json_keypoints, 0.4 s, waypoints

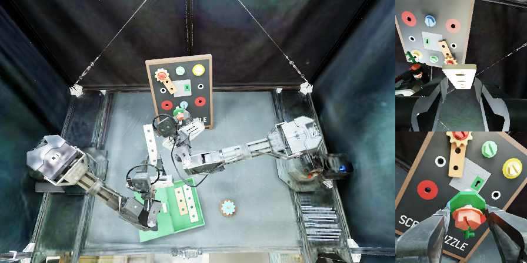R 126 36 264, 96 18 -23, 28 -81 52, 39. L -11 132 212, 100 1 -6, -2 99 -15, 30. Camera -286 -20 962, 44 -1 -90, -1 -100 0
{"right": {"points": [11.7, 14.5, 292.3, 118.2, 59.9, 249.0, 134.7, 11.9, 279.8]}, "left": {"points": [-130.8, 130.6, 219.3, -11.6, 156.8, 208.3, -10.5, 107.5, 215.8]}}

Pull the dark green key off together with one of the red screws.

{"right": {"points": [-33.5, -42.1, 259.4, 76.8, -1.3, 233.3, 82.4, -10.6, 250.6]}, "left": {"points": [-253.4, 91.3, 227.6, -149.6, 96.1, 166.8, -149.4, 76.2, 168.9]}}
